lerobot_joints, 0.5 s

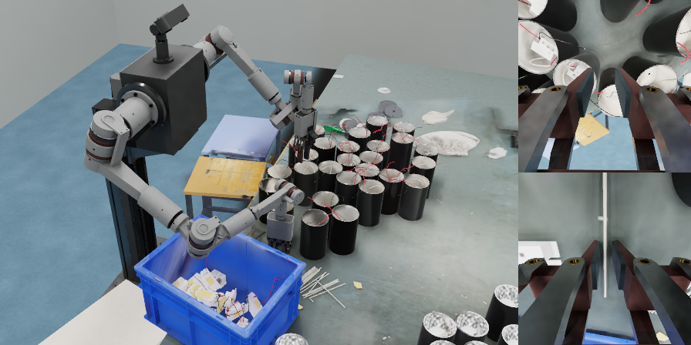R joints 158 -78 -163 -76 66 96 -34, 453 -126 15, 0 0 -100, 100 6 0, 14. L joints -133 -88 139 -113 -47 132 -48, 441 182 251, -1 -1 -100, -45 -89 1, 26. Camera 863 -1477 1347, -28 78 -56, 94 34 0
{"right_j1.pos": 157.7, "right_j2.pos": -77.9, "right_j3.pos": -162.8, "right_j4.pos": -76.0, "right_j5.pos": 65.7, "right_j6.pos": 95.9, "right_j7.pos": -34.2, "right_grip.pos": 18, "left_j1.pos": -133.0, "left_j2.pos": -88.0, "left_j3.pos": 138.9, "left_j4.pos": -112.8, "left_j5.pos": -47.0, "left_j6.pos": 132.5, "left_j7.pos": -48.4, "left_grip.pos": 33}

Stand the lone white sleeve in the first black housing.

{"right_j1.pos": 157.6, "right_j2.pos": -77.9, "right_j3.pos": -162.8, "right_j4.pos": -76.1, "right_j5.pos": 65.7, "right_j6.pos": 95.9, "right_j7.pos": -34.2, "right_grip.pos": 0, "left_j1.pos": -133.0, "left_j2.pos": -88.0, "left_j3.pos": 138.9, "left_j4.pos": -112.8, "left_j5.pos": -47.0, "left_j6.pos": 132.5, "left_j7.pos": -48.4, "left_grip.pos": 34}
